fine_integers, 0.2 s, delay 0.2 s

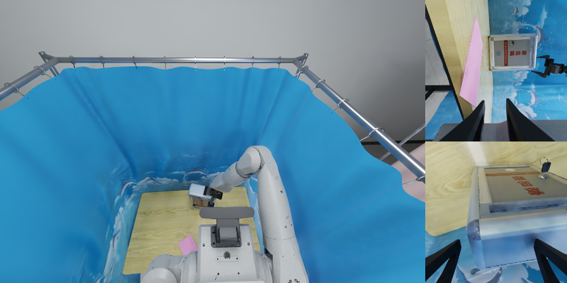R 504 23 291, 24 10 -97, 23 96 16, 89. L 31 167 55, 100 -3 -1, 1 -3 100, 26. Camera -42 67 1440, 69 -4 -72, -2 -100 3
50359,2257,29128,3609,28886,1975,8948,3137,16730,5514,12555,11857,12067,2644

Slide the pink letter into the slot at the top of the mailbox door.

49804,2256,28834,3570,29091,1890,8910,3021,16300,5325,12179,12110,12115,2589
